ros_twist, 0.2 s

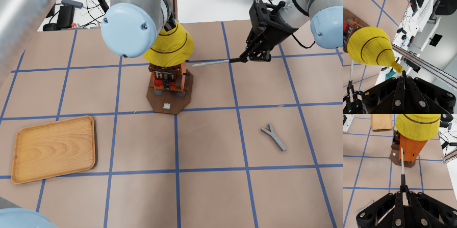R 627 -238 218, 4 41 -91, 100 3 6, 12. L 674 7 412, 86 -15 -49, 50 42 76, 0. Camera 166 -19 798, 42 4 -91, -3 -100 -5

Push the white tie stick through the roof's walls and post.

right_twist: {linear: {x: 0.008, y: 0.007, z: 0.009}, angular: {x: 0.07, y: 0.03, z: -0.18}}
right_gripper: {position: 0.000}
left_twist: {linear: {x: 0.000, y: 0.000, z: 0.000}, angular: {x: 0.00, y: 0.00, z: 0.00}}
left_gripper: {position: 0.000}
